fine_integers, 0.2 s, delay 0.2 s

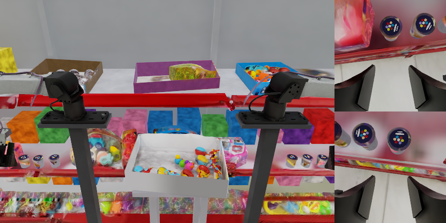R 193 -711 67, 81 12 -57, 13 -99 -4, 60. L 179 720 85, 79 -10 -61, -13 -99 0, 60. Camera -697 13 763, 90 1 -44, 1 -100 0
19262,-71095,6659,-26993,-1463,-14132,5978,17870,72036,8484,27655,-1825,13629,6027

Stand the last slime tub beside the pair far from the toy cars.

19406,-72348,8172,-27150,-1645,-14367,5964,17878,72050,8509,27660,-1830,13631,6030
